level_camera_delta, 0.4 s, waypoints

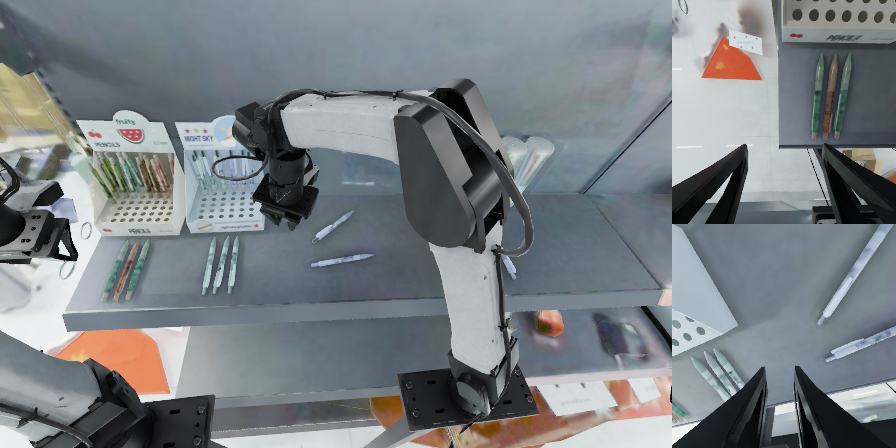R -74 487 400, -8 99 7, 96 10 -28, 28. L -452 461 291, -2 99 16, 100 0 9, 69. Camera 565, 4 77 63, 100 -5 0

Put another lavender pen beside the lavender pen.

R593499573498553509501 L500500500500500500501
